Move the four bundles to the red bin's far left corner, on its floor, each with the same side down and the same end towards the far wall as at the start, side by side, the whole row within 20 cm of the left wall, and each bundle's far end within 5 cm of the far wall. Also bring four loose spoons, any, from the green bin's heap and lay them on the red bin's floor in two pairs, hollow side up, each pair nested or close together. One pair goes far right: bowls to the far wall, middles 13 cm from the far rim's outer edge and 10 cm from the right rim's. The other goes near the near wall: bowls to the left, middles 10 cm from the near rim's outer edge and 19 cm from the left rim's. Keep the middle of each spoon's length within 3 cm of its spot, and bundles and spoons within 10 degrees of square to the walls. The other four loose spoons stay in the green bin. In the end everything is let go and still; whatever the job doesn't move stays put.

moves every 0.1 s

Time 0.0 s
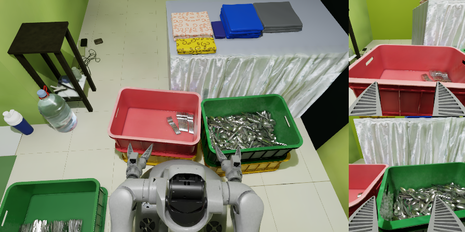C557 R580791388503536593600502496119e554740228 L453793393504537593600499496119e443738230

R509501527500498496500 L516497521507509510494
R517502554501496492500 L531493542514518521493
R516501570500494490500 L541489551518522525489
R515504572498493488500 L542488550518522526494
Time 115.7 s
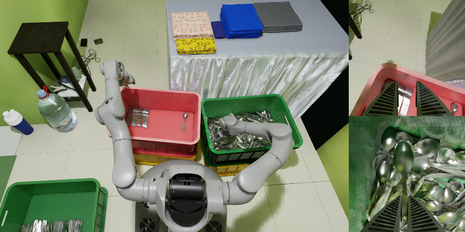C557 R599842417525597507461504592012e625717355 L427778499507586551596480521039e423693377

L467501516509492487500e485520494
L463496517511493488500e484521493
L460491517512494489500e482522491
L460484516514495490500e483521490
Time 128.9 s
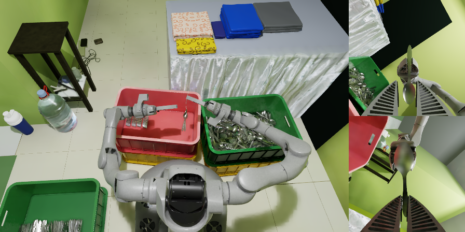C557 R520740440408487537489417445012e635722337 L506749431599485503489418444039e411753351

R500505499 L497498502
R500502499 L498497501
L499497501
L499497501
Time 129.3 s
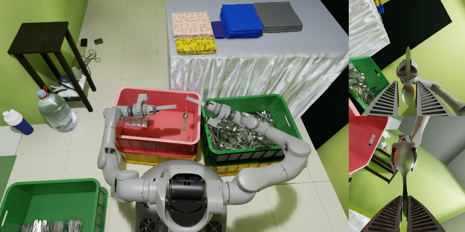C557 R520740440408487537489417445012e635722337 L505749431599485503489418443039e410753351

L499498501
hold
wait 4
L519496503500500500495
L537491505500500500495
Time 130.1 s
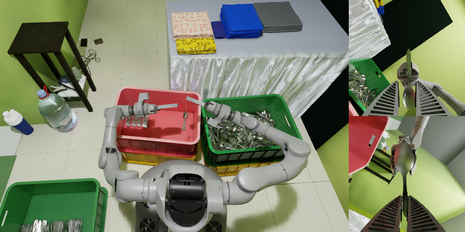C557 R520741439408487537489417445012e635722337 L509748433599485504490419442034e412754352

L542489501499501499494
L536491500499501499495e508502506
L521496498500501499494e499496503
L503501502501499501494
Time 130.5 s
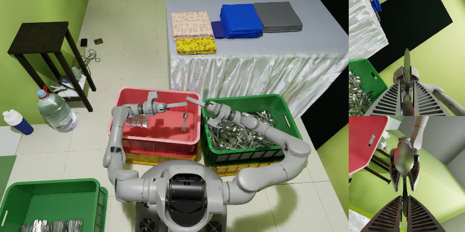C557 R520741439408487537489417445012e635722337 L520745433599484503488419443025e416756354

L500501500500500501494
L501501499500500501494
L501501498500500500494
L501501498499501500494
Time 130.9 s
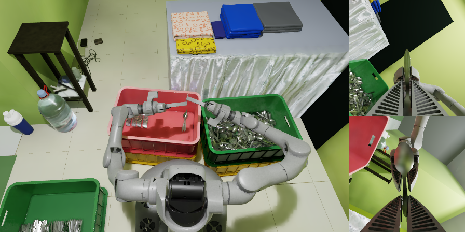C557 R520741439408487537489417445012e635722337 L520745433599484504489419443014e415756353

L501501499499501500495
L501500499500500500495
L500501500500500500495
L500501500500500500495
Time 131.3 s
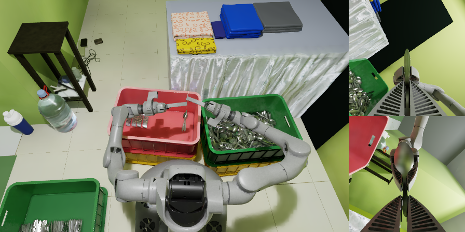C557 R520741439408487537490417445012e635722337 L520745433599484503489419443007e415756354

L500501500500500500495
L500501500500500500495
L500501500500500500507
hold
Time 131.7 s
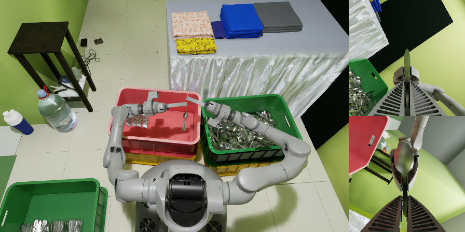C557 R520741439408487537490417445012e635722337 L520745433599484503489419443007e415756354

hold
hold
hold
R500500500500501500516
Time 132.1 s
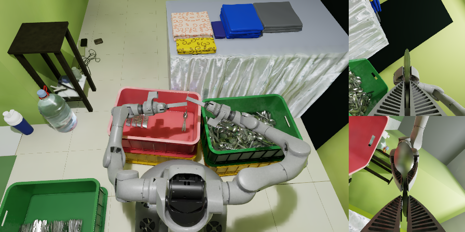C557 R520741439408487537490417445015e635722337 L520745433599484503489419443007e415756354

R500500500500501500516
R500500500500500500510
hold
hold
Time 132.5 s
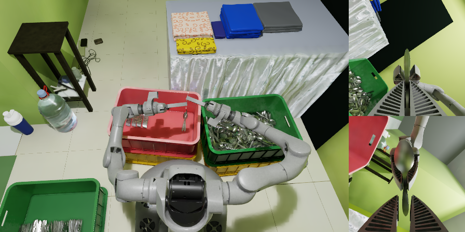C557 R520741440408487538489417445027e635722336 L520745433599484503489419443007e416756354

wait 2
R519503493
R538506487
R550512498493498491505
R551514510487496484505 Le491489501
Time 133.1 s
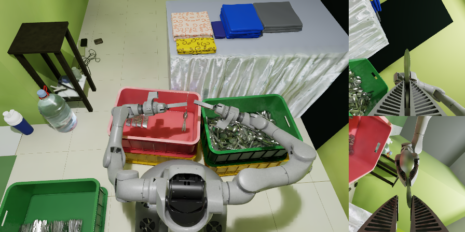C557 R534745436406496535485414452029e637720332 L521745432599483503488418444007e415755354

R557507511485498481505 L490527504506499513500e479474502
R561506506484500479500 L475556511512497526500
R567502498484502479500 L470561509514500529500
R570500494484503479500e498482509 L469560506514502529500
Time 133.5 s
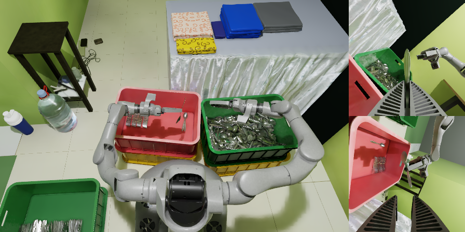C557 R559748436410531531460412474032e637712334 L512768436598517504515429431007e407744355

R543496496491502488500e498490508 L467557506514503527500
R514502498496501497500 L467557505514504526500e486470501
R502504500 L465557504514506525500e488471502
L459555507514506525500
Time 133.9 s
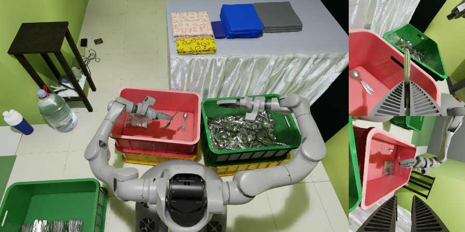C557 R565748435413538530455413480032e637710336 L498795438585552505533455417007e403734356

R501501500 L459553504513508524500
R501501500 L461553501511510523500
R501502500 L459552500510512523500e499484507
Re500493499 L458550499510513522500e500484507
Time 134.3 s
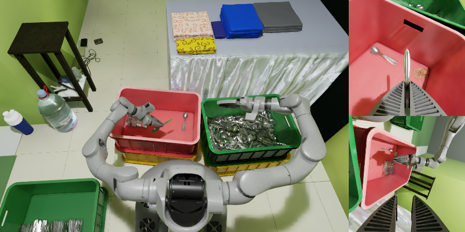C557 R566750434413539530455413481032e637709336 L480819439562578504530481407007e403730358

Re500492499 L452546503510514522500
R499490505 L452547500508515522500
R500498501 L453547496506516521500
R501503499 L454547494505517521500
